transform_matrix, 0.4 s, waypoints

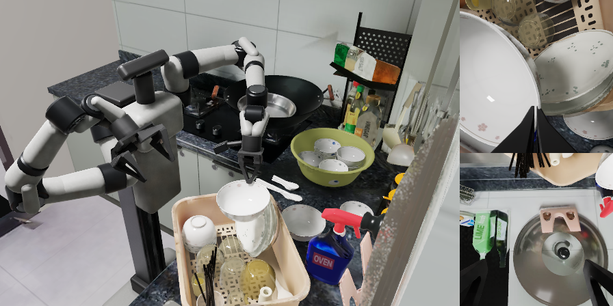R 322 -250 447, 78 2 -63, -1 100 2, 89. L 403 24 269, 17 -32 -93, -38 85 -36, 2. Base. Camera 852 -716 955, -47 68 -56, 82 57 0
right matrix: -0.629 -0.007 0.777 0.322 0.011 1.000 0.018 -0.250 -0.777 0.020 -0.629 0.447; gripper: 0.089
left matrix: -0.910 -0.381 0.165 0.403 -0.415 0.851 -0.322 0.024 -0.018 -0.362 -0.932 0.269; gripper: 0.002
base: 0.000 0.000 0.000

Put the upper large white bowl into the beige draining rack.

right matrix: -0.629 -0.008 0.777 0.322 0.011 1.000 0.019 -0.250 -0.777 0.020 -0.629 0.447
left matrix: -0.926 -0.347 0.151 0.393 -0.378 0.865 -0.329 -0.046 -0.017 -0.361 -0.932 0.208; gripper: 0.000
